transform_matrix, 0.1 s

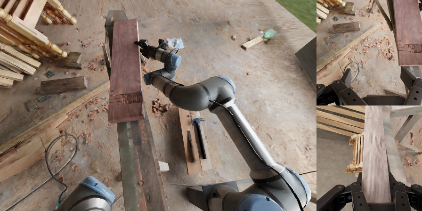R 939 13 479, 66 74 -15, 0 -20 -98, 46. L 376 372 851, 48 1 -88, 0 -100 -1, 88. Camera 153 20 1118, 45 -13 -89, -13 -99 8
right matrix: 0.754 0.003 0.657 0.939 -0.643 -0.203 0.739 0.013 0.136 -0.979 -0.151 0.479; gripper: 0.046
left matrix: 0.877 0.003 0.481 0.376 -0.004 -1.000 0.014 0.372 0.481 -0.014 -0.876 0.851; gripper: 0.088

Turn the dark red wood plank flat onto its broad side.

right matrix: 0.754 0.001 0.657 0.940 -0.649 -0.151 0.746 0.011 0.100 -0.989 -0.113 0.475; gripper: 0.006
